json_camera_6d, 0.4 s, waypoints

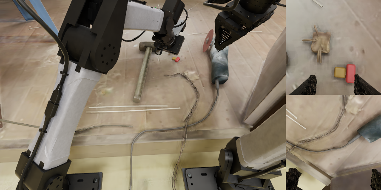R 216 -140 413, -10 49 86, 78 -50 38, 79. L 125 -194 696, 34 7 94, 86 37 -34, 43. Camera 483, -3 -63 -78
{"right": {"position": [0.216, -0.140, 0.413], "rotation": [-0.620, -0.710, 0.333, 0.778, -0.501, 0.380], "gripper": 0.079}, "left": {"position": [0.125, -0.194, 0.696], "rotation": [0.371, -0.927, -0.063, 0.864, 0.369, -0.342], "gripper": 0.043}}

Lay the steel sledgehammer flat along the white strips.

{"right": {"position": [0.216, -0.140, 0.413], "rotation": [-0.619, -0.711, 0.333, 0.778, -0.501, 0.379], "gripper": 0.080}, "left": {"position": [0.049, -0.239, 0.668], "rotation": [0.195, -0.980, 0.047, 0.959, 0.181, -0.219], "gripper": 0.062}}
